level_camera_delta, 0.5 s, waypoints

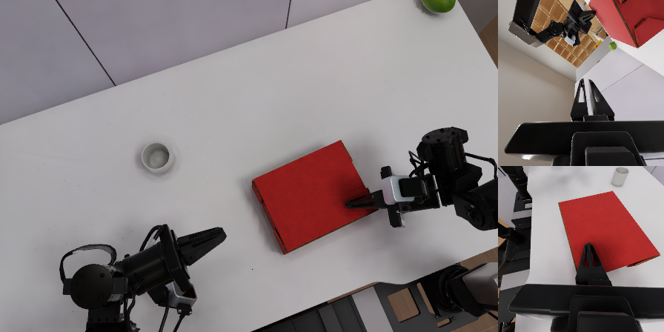R 188 763 129, -88 47 -9, -11 -1 99, 0. L -49 659 64, 90 0 44, -33 66 67, 8. Camera 843, 0 97 26, 100 0 0

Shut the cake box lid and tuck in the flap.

R551435505500500499540 L501500500500499500499
